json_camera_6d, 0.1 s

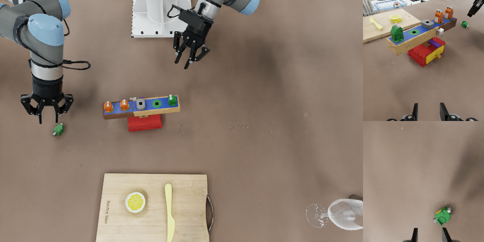R -424 -6 772, -32 72 61, 85 -6 53, 41. L 2 -207 869, -42 80 44, -82 -54 20, 38. Camera 803, 4 -39 -92
{"right": {"position": [-0.424, -0.006, 0.772], "rotation": [-0.419, -0.687, 0.594, 0.848, -0.063, 0.526], "gripper": 0.041}, "left": {"position": [0.002, -0.207, 0.869], "rotation": [-0.392, 0.277, -0.878, -0.819, -0.540, 0.195], "gripper": 0.038}}

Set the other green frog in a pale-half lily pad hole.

{"right": {"position": [-0.426, -0.004, 0.780], "rotation": [-0.721, -0.600, 0.347, 0.587, -0.262, 0.766], "gripper": 0.041}, "left": {"position": [0.002, -0.207, 0.868], "rotation": [-0.392, 0.275, -0.878, -0.818, -0.540, 0.196], "gripper": 0.037}}
